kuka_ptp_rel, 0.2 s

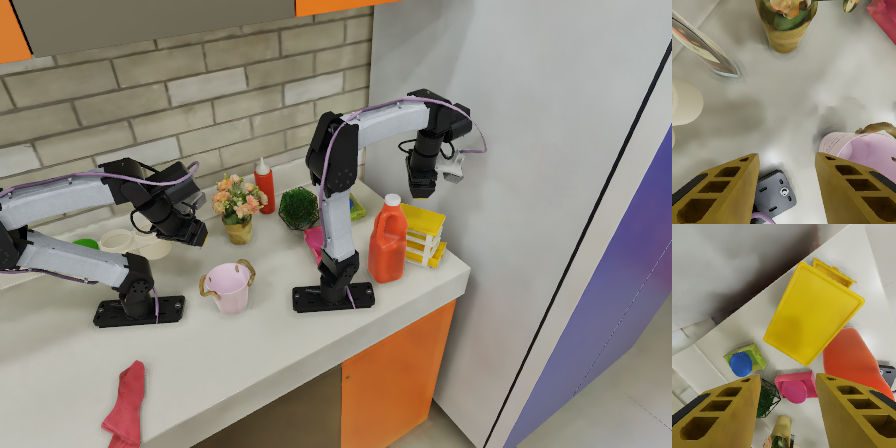R joints -63 85 86 -84 -14 31, 156 -452 220, 27 -1 -96, -96 6 -27, 45. L joints -69 42 43 -70 -14 -42, 93 102 148, 36 -24 -90, -42 -90 7, 46. Camera -742 -157 848, 77 -8 -63, -10 -99 1

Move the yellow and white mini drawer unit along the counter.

R: PTP_REL {A1 -6.68, A2 1.81, A3 -3.16, A4 3.37, A5 -1.77, A6 4.53}
R: GRIP(46.2)
L: PTP_REL {A1 -3.35, A2 1.35, A3 -2.27, A4 5.81, A5 2.36, A6 7.21}
L: GRIP(46.2)
